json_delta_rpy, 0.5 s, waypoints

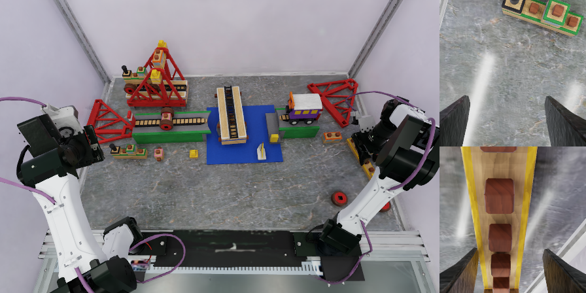R 294 -513 22, 2 -1 -100, 25 -97 1, 48. L 217 407 230, 67 21 -71, 30 -95 -1, 55. Camera -110 4 850, 49 3 -87, 1 -100 -3

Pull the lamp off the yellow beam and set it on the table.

{"right": {"position": {"x": -6.9, "y": 5.3, "z": -5.7}, "rotation": {"roll": 0.5, "pitch": 1.4, "yaw": 0.5}}, "left": {"position": {"x": 0.1, "y": 0.1, "z": 0.2}, "rotation": {"roll": 0.1, "pitch": -0.1, "yaw": -0.1}, "grip": 0.64}}
